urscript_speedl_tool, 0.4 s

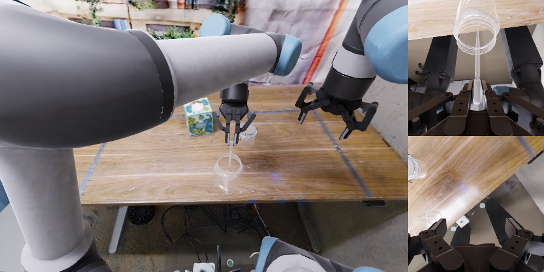R 278 334 341, 2 100 1, 77 -1 -64, 85. L 70 415 384, -8 72 -69, 99 -1 -13, 12. Camera 647, -2 72 69, 100 3 0

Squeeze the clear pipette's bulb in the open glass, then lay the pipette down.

speedl(in_tool([0.000, 0.000, 0.000, 0.00, 0.00, 0.00]), a=5) # right
rq_move(0) # right
speedl(in_tool([0.000, 0.000, 0.000, 0.00, 0.00, 0.00]), a=5) # left
rq_move(219) # left
